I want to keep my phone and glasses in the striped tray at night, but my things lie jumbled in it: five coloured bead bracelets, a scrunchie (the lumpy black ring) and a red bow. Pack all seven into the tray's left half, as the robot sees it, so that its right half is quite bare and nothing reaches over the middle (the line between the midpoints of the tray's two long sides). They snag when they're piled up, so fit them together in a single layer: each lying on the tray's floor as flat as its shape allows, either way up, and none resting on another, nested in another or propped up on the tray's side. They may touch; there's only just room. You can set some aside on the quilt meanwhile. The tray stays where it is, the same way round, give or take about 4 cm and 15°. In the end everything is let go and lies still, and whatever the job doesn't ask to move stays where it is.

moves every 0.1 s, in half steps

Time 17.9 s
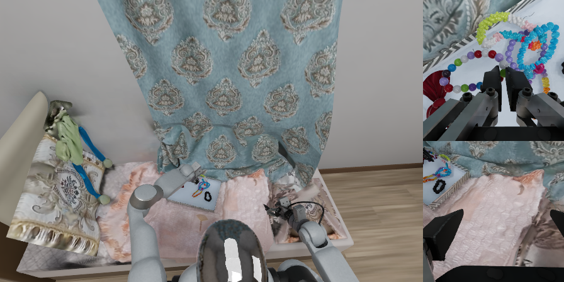C548 R580768380469558575593503536099e631723237 L474816440515592535571515431009e427702345

L488496517500506502500
L486496516500506502500
L486496516498506502500
L488496517498506502500e523490511
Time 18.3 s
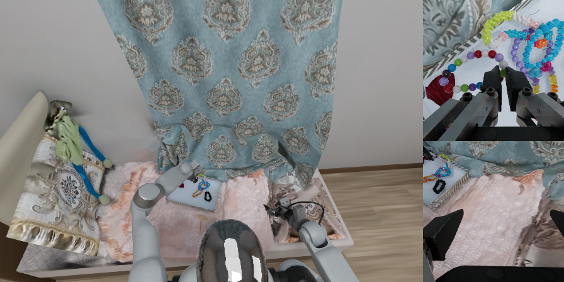C548 R580768380469558575593503536099e631723237 L473816442516593533567514427009e430702346

L490494515e515490508
L493494509
L499496504
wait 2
L498506500500512500500
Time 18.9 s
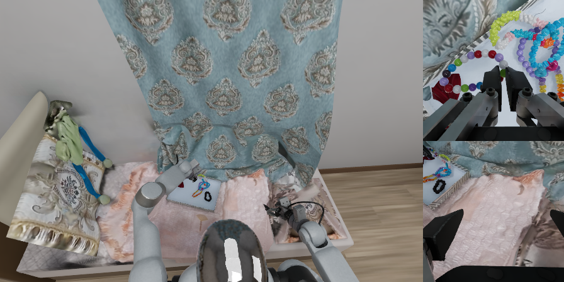C548 R580768380469558575593503536099e631723237 L472816443516593532565514426009e432701347

L496514499498524502500
L490526503498518502500
L489532505500506502500
L492528501
